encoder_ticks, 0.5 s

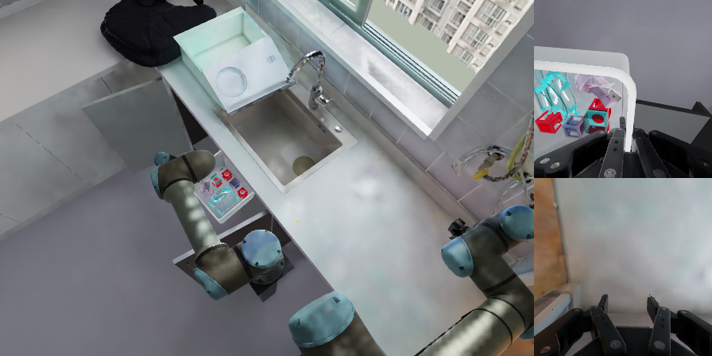R joints 82 -99 115 -116 -89 -8, 470 -141 944, 17 0 -99, 0 100 0, 60. L joints 174 10 51 -151 -116 75, 62 906 212, 42 -5 -91, -13 98 -12, 5. Camera -132 8 1928, 26 34 -91, 80 -60 0
2976,920,3351,731,1032,1959,60,4024,2167,2628,328,734,2904,5

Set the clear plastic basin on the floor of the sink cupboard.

2976,920,3351,731,1032,1959,60,4005,2213,2565,328,734,2861,0
